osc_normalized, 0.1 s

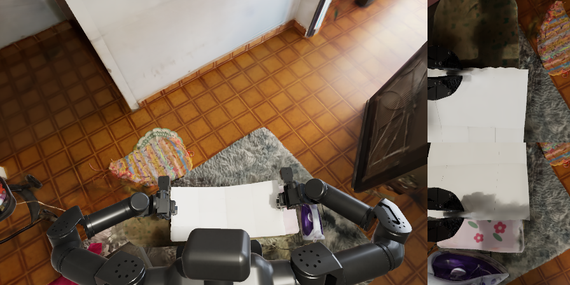R 273 -309 146, 0 0 -100, 1 -100 0, 9. L 269 212 129, 0 -1 -100, 2 -100 1, 9. Camera 68 -5 1410, 40 0 -92, -5 -100 -2

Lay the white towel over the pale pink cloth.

[-0.001, -0.112, 0.001, -0.005, 0.000, -0.002, 1.00, 0.009, -0.113, -0.008, -0.005, -0.001, -0.002, 1.00]
